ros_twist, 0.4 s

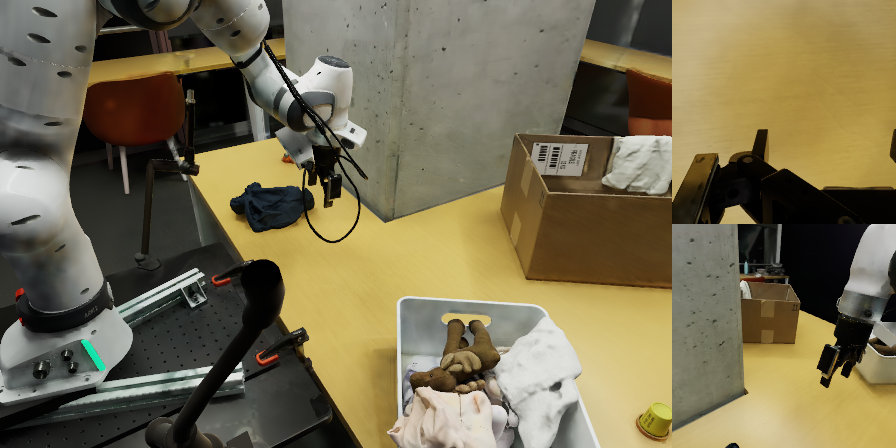R 556 190 222, -3 17 -98, 2 99 17, 88. Camera 116 -721 803, 39 74 -55, 88 -47 0

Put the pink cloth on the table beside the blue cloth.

twist: {linear: {x: -0.015, y: -0.112, z: 0.027}, angular: {x: -0.04, y: -0.01, z: -0.02}}
gripper: {position: 0.089}
